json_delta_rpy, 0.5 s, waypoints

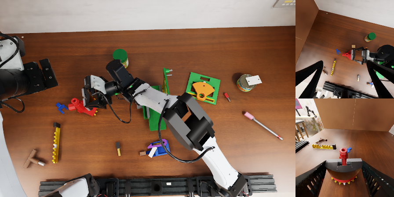R 344 273 105, -17 94 -30, 99 17 -2, 78. L 301 334 351, 52 16 -84, 29 -96 0, 97. Camera 67 31 785, 36 0 -93, -2 -100 -1

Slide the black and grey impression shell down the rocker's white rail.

{"right": {"position": {"x": 2.9, "y": 3.5, "z": 11.2}, "rotation": {"roll": 1.1, "pitch": -1.2, "yaw": -0.1}, "grip": 0.79}}
